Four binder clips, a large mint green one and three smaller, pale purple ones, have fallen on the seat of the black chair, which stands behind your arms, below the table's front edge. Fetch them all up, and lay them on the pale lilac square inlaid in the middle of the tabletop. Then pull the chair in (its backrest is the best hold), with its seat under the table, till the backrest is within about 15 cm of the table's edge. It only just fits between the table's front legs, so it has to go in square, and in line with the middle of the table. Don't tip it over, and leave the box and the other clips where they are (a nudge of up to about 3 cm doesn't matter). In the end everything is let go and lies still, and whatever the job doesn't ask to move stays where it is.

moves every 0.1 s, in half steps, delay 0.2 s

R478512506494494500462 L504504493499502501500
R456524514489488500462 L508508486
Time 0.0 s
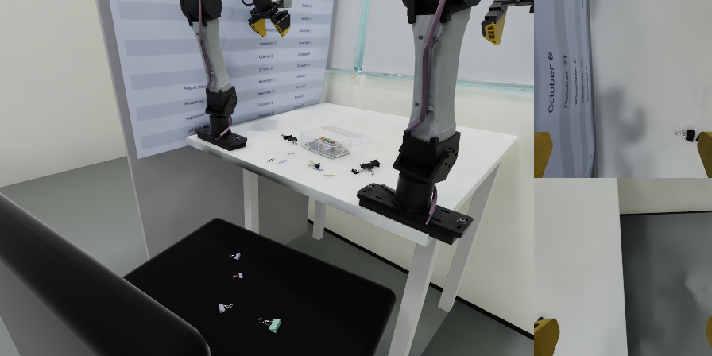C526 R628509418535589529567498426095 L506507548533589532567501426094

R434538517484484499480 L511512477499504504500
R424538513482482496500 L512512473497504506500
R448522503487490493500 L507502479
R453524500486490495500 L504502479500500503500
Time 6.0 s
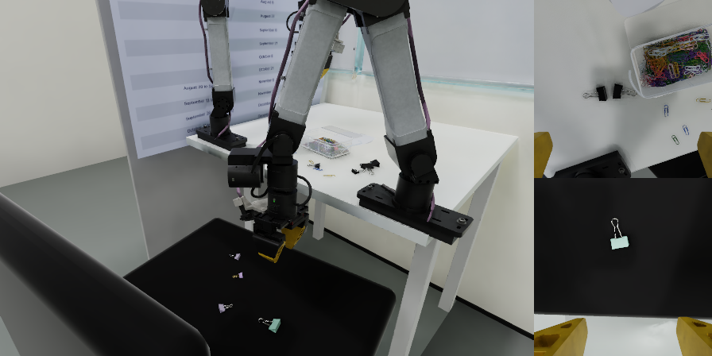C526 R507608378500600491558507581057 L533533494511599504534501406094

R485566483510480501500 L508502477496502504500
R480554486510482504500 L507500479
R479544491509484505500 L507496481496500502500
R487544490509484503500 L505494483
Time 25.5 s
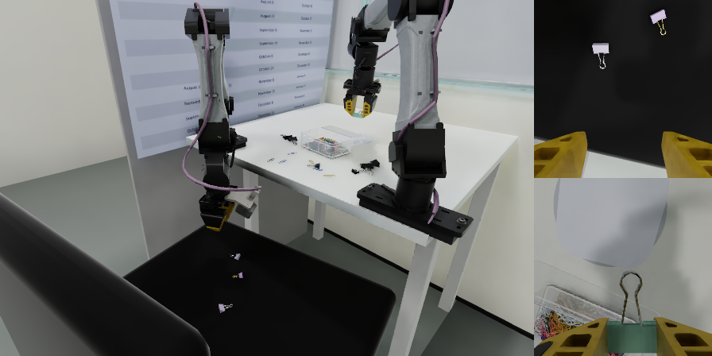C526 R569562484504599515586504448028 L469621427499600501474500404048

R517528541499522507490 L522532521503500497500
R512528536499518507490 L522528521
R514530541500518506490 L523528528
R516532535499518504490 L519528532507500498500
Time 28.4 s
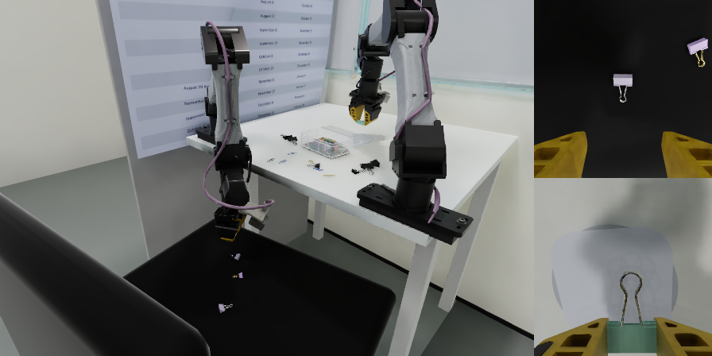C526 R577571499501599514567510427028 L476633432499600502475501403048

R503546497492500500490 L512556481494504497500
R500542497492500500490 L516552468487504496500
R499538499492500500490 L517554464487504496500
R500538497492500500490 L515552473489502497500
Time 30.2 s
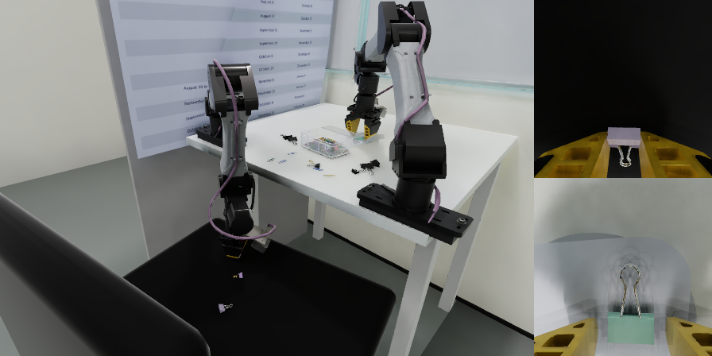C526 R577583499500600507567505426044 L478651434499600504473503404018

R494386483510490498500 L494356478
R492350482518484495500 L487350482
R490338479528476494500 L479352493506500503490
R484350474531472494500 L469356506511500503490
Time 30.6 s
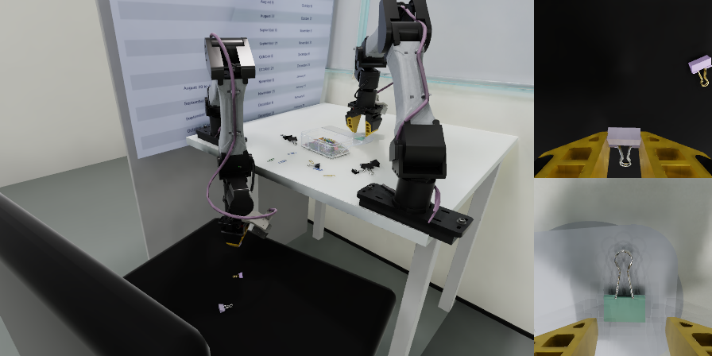C526 R577577498500600506568504427044 L479635429501600498473498404018

R485406472520476494500 L471404522516498504490
R488454483510484496500 L475448535517498505490
R493484493504490496500 L481484540517496505490
R494492492503492497500 L487492531513496504490
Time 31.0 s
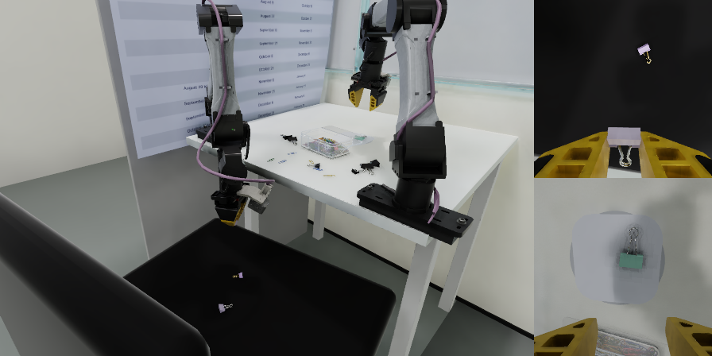C526 R575558495501598519575511434044 L477616424501600495471495404018

R494490494503494497500 L489490520509498503490
R496488496503494497500 L489490517507498501490
R497482500506496497500 L490490513
R499482501506498497500 L493490504
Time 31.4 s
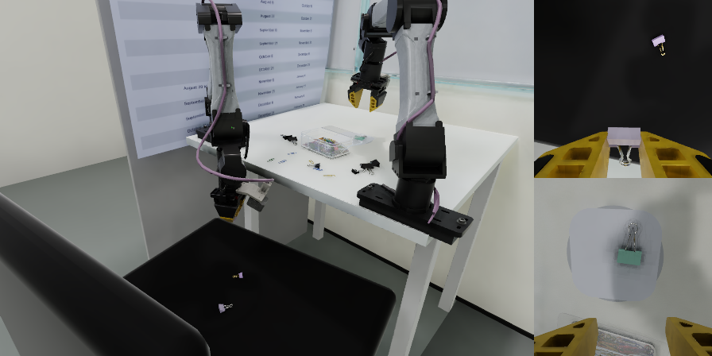C526 R575558494501598517576510436044 L476615428500600500473500404018

R501482501 L497492500
R501486501 L500494497
R501494501
hold
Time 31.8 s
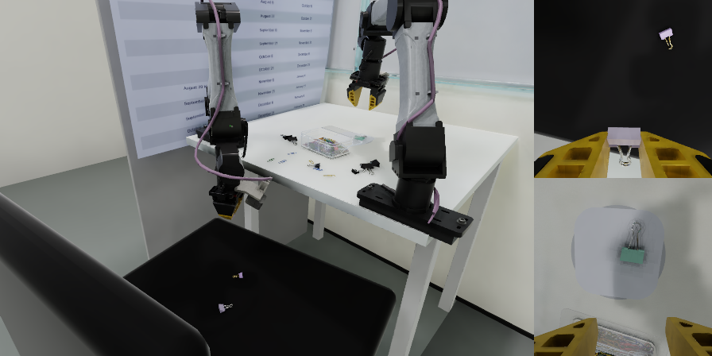C526 R574557494502598519577511438044 L475614429500600502473502404018

hold
hold
R482502475500490497500 L497472494
R468500450500482494500 L494444492
R466496449501480493500 L496440490
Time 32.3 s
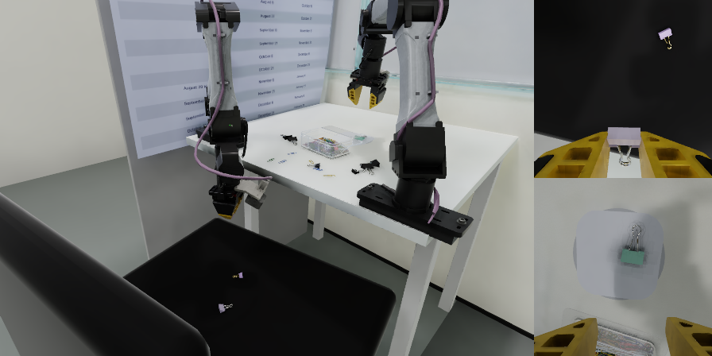C526 R574556493502598520578511438044 L475614429500600502473502404018

R462484453507476493500 L500434494
R463486454508474491500 L504432501503498503490
R462494444505474491500 L506428506503496503490
R459496439504470490500 L513422507502494504490
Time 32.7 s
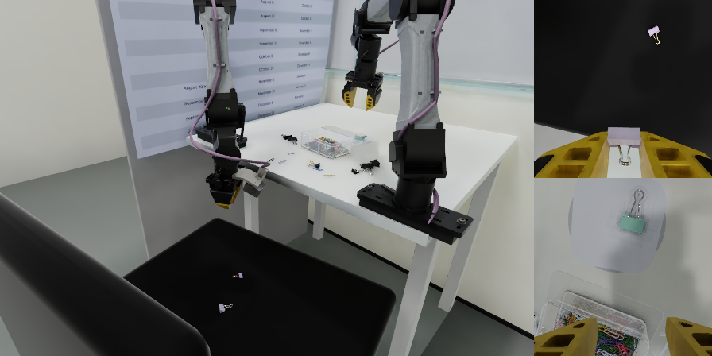C526 R568556484503598520584508447044 L474604428500600500473500404018

R459494439504470490500 L517422514502492504490
R459496436504468490500 L522422521503490506490
R472496457504478493500 L516446518503494506490
R475498454503478494500 L517448519503494506490
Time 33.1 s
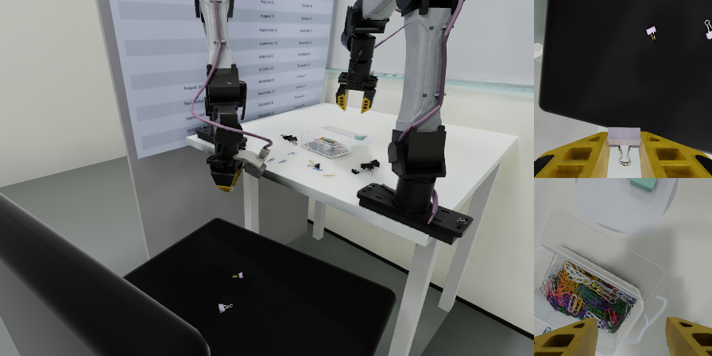C526 R561555472504598521592505461044 L476592429500600499475499403018

R475500448501476493500 L522446523502494507490
R467504430500470492500 L529434528500492506490
R473500450500478494500 L523446514497494506490
R476500450500478494500 L522450518499494504490
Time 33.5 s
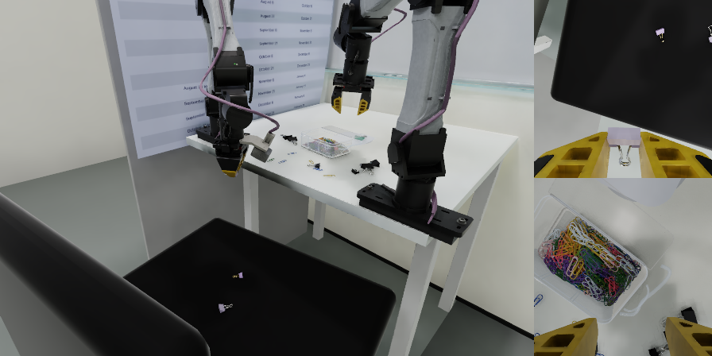C526 R555554462504597523596502474044 L479584434498600500481500402018

R477502443498476496500 L522454526500494506490
R474508423497470494500 L529448533500490506490
R472504419496466496500 L532444536497488503490
R475504416496464496500 L533446537499488501490
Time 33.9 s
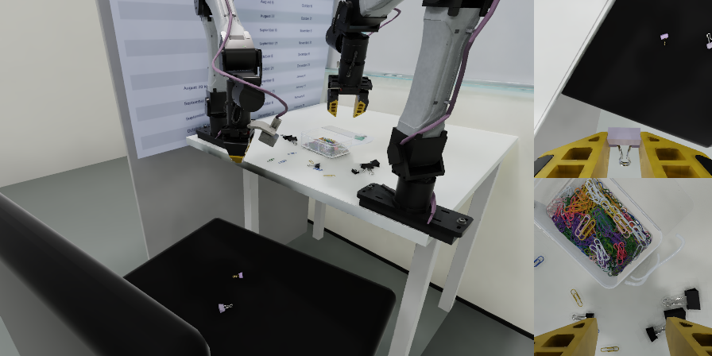C526 R550554453503597525599500487044 L483577438497600500487499401018

R480508423493466496500 L528454537499490501490
R479514417490464496500 L531458540500490500490
R478514416491462497500 L534460543499488499490
R481516424490468499500 L531466535499490499490
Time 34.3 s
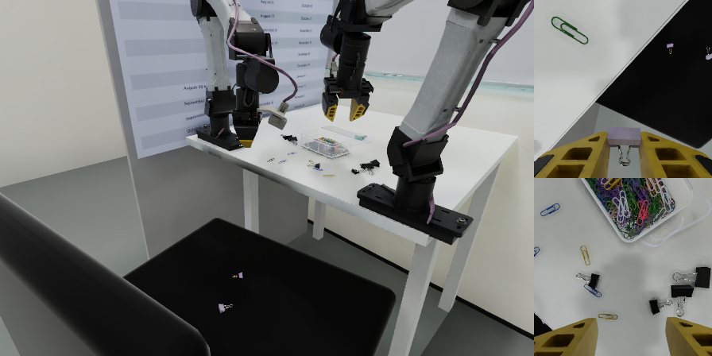C526 R546553440499596527600499506044 L488569445498600499495498400018

R480516423489464500500 L535466539501488496490
R474520420487460502500 L538466544503486494490
R479520435486468500500 L535472533503490494490
R474522437486466500500 L540472533501488493490
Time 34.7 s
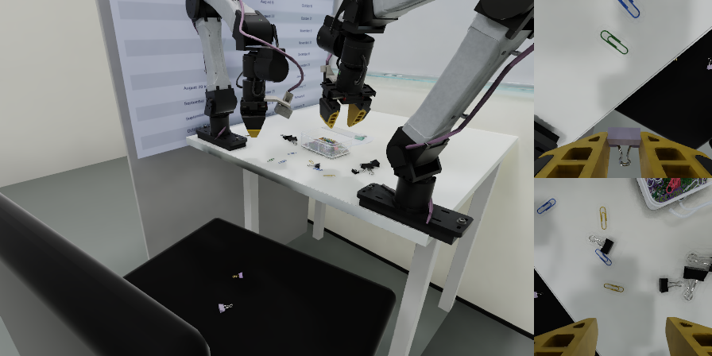C526 R542554429495596526597498525044 L492565452498600498504499400018

R469526440486462500500 L546472533503488491490
R452536435483454500500 L562470539504482490490
R443538441482452502500 L570468539504480487490
R431542454483452503500 L576472536505482489490
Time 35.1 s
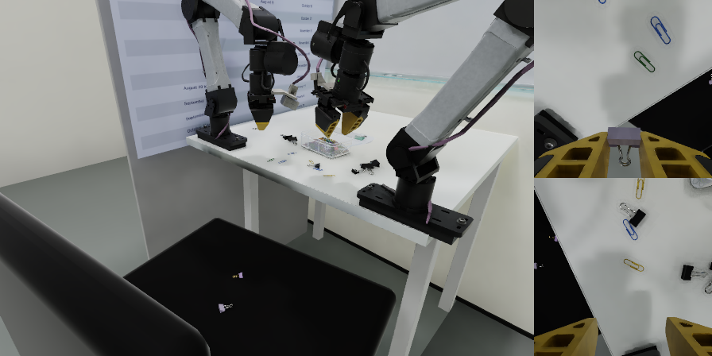C526 R538557420491597522590499544044 L496562459500600500514500401018

R424548461483452503500 L579476536507482490490
R441538475487466502500 L561484522506490494490
R439538478489468503500 L561490522506490494490
R433542478489468503500 L566492524504490496490
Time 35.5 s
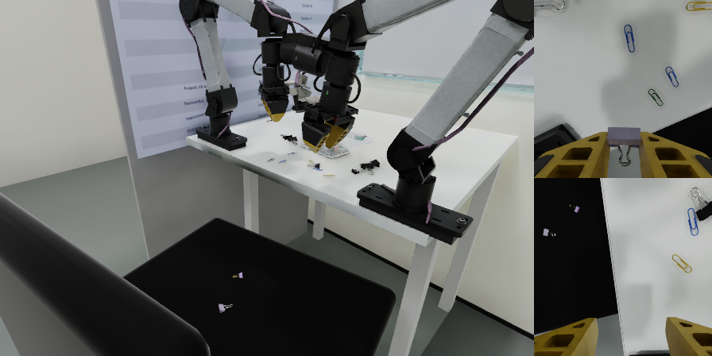C526 R529563413487598512575501566044 L506558465505600502527501404018

R436544478489468500500 L567490525506490494490
R433550475489468500500 L573490525504490493490
R429550476493468502500 L574492524504490493490
R426552476493468502500 L580494526503490491490
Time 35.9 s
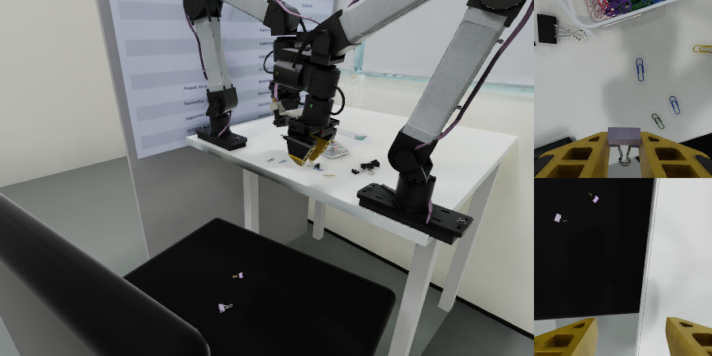C526 R520569409487599507563503577044 L514558469505600505535503406018

R424558475494468503500 L583496529503490491490
R424558478494468503500 L583496529503490491490
R420560477496468504500 L586496532501490493490
R436542483496476504500 L570498522501494493490
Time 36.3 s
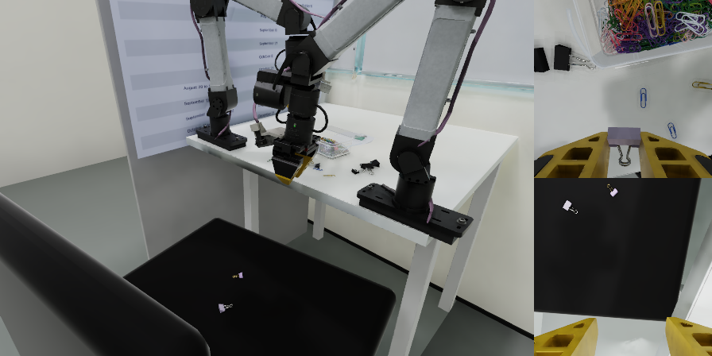C526 R512579405490599503549503587044 L522557474506600507542504409018

R437546482497476506500 L571500526501494493490
R439552480497474503500 L573502531501494493490
R434568473497470500500 L586504537500490492490
R449554479496476499500 L573504531500494492490
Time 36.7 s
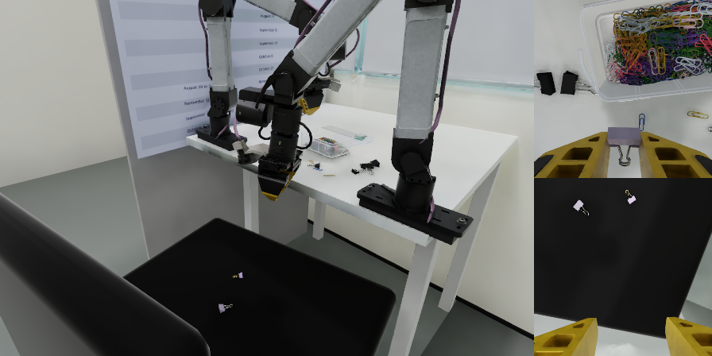C526 R504586402490599501536502593044 L530557478506599508547504412018

R450554480499476499500 L572506532498494493490
R447558480499474499500 L576508539498494493490
R443574473500470497500 L587510547498490493490
R461564477498476496500 L573510536498494493490
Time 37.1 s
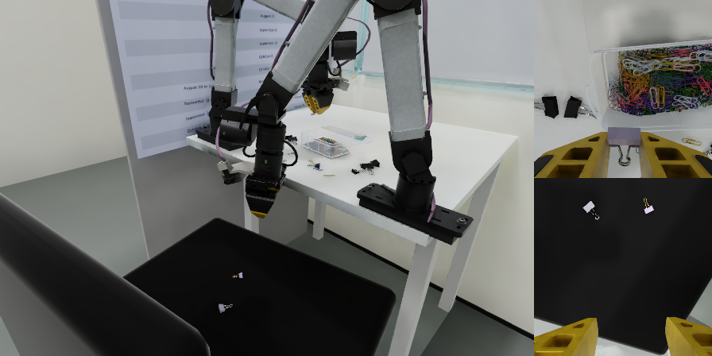C526 R497595399491600500523502597044 L538558483506599509552504415018

R463562478500476494500 L570514536497494494490
R458564480501474496500 L575516541496494493490
R450578474501470493500 L585520553494492494490
R470568477500476492500 L572518543494494494490
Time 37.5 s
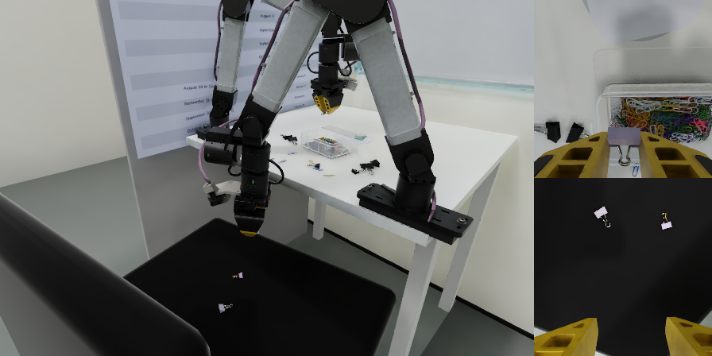C526 R490604395493600500510501600044 L547559490507599509557503418018

R474570478500476492500 L570522542494496494490
R471572478500474492500 L570524545491496495490
R467582474501470490500 L579530553491494495490
R477574475501474490500 L569530549493494496490
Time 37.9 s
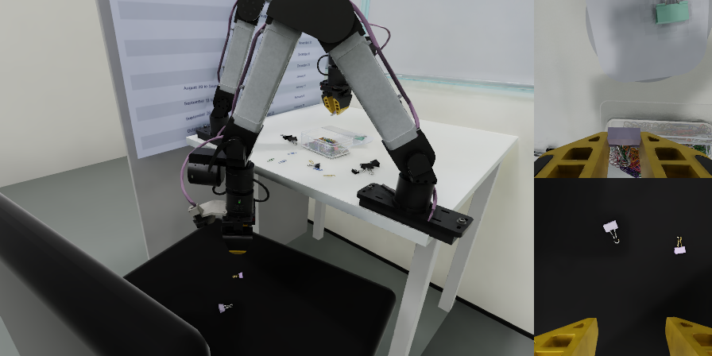C526 R483613391495600501496499600044 L555562497507599508562502422018

R485566478500478489500 L560528541493496496490
R490558485498482490500 L555524533494498494490
R491558486498484490500 L550522531494498494490
R502554486498484487500 L545522531496498496490
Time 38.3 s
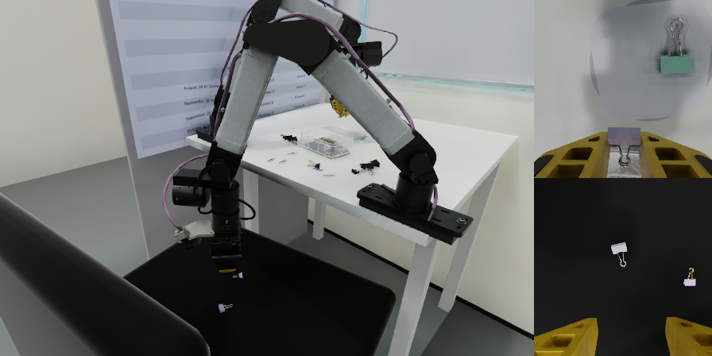C526 R476622388495600502483498599044 L563566504507600505566500425018

R508550486498486487500 L540522527494498497490
R510544487498488487500 L536520523494500497490
R514542488498492487500 L530518520
R515542490498492487500 L526518519496500499490
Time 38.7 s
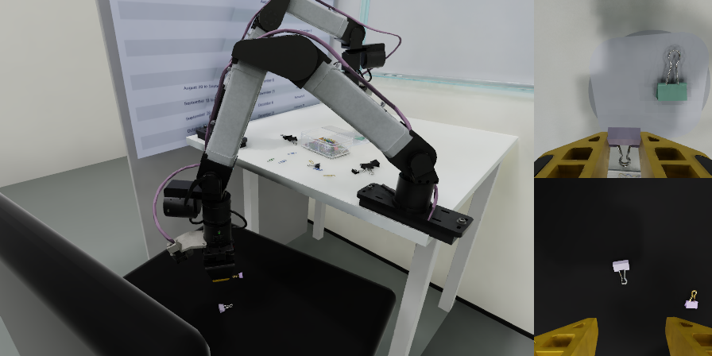C526 R473627386495600502476497597044 L568567508508600504568498426018

R518542490497492486500 L526520519
R518542490497492486500 L527520521496498499490
R521538492497494486500 L523520516
R524532492497496486500 L520516514
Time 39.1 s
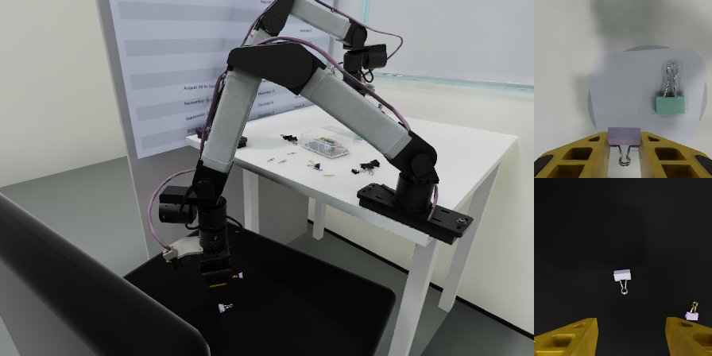C526 R471629385495600502472496596044 L570568510508600504568497427018

R527530495498498487500 L516514510
R527528495498500487500 L516514510
R527528495498500487500 L516514510
R527528495495500487500 L516514510
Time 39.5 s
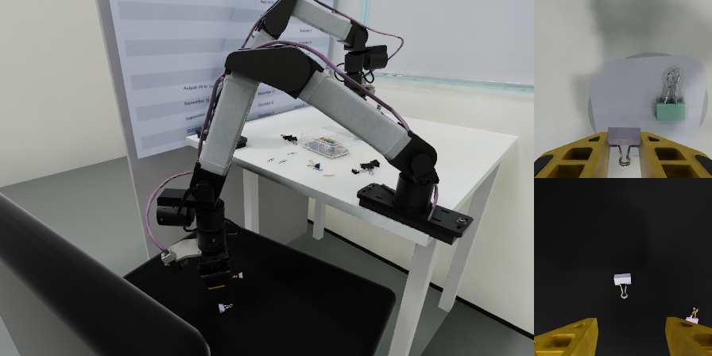C526 R470630385496600503470496595044 L571569511508600503569497428018

R527524495497500489500 L512512508
R520514497497500492500 L507508504
R507504498 L507502501
L507498501
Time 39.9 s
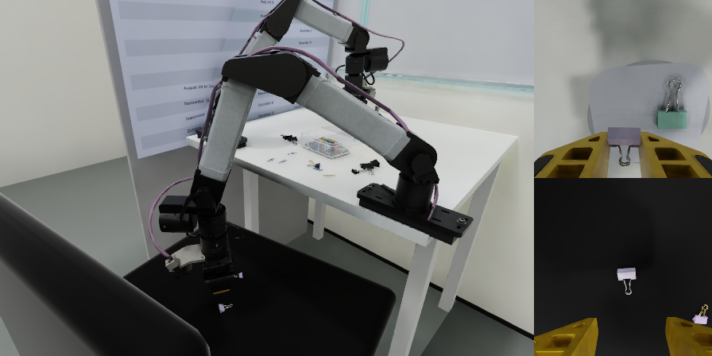C526 R473633385500600503470498595044 L572570512507600502569497428018

L506498500
hold
hold
hold
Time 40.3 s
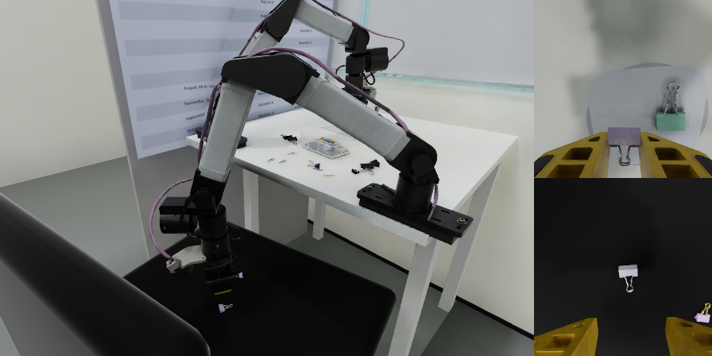C526 R473633385501600502470498595044 L572570512508600502569496427018

hold
hold
R501530501500498500500 L499520499499500504490
R501560501500496500500 L499540499499500507490
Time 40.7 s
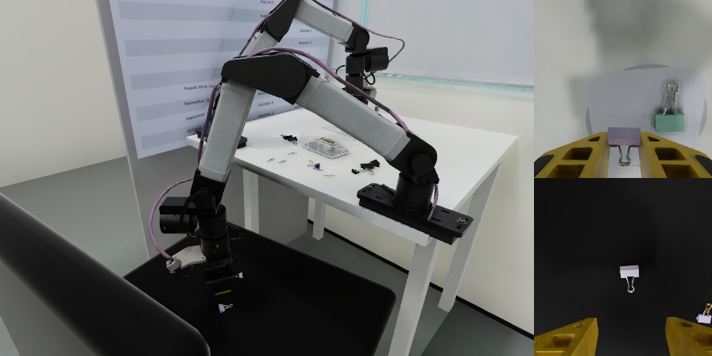C526 R473633384501600502470499595044 L572570512508600502569496427018

R501558501 L499540499499500507490
R501560501500494503500 L497544500499500510490
R492556503500494506500 L497540500497500509490
R480552503500494508500 L499536499499500507490
